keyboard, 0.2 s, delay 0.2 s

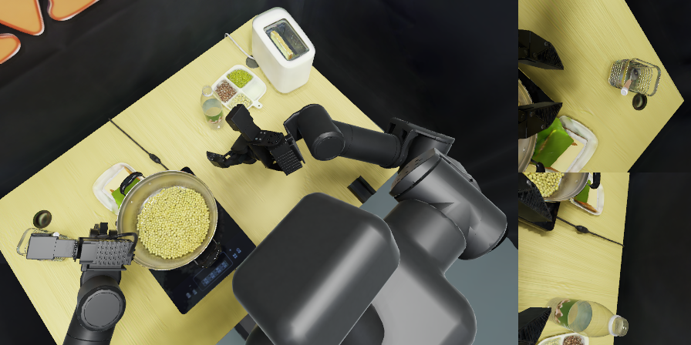R -110 792 337, -69 62 38, 54 8 84, 100. L -410 799 57, -51 85 14, 8 -12 99, 45. Camera 984, 0 96 29, 100 0 0

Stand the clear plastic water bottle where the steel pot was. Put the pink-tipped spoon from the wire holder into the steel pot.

R> d8 f1 w24 i2 e1 j1 L> a23 f1 w7 k1 q5 l1
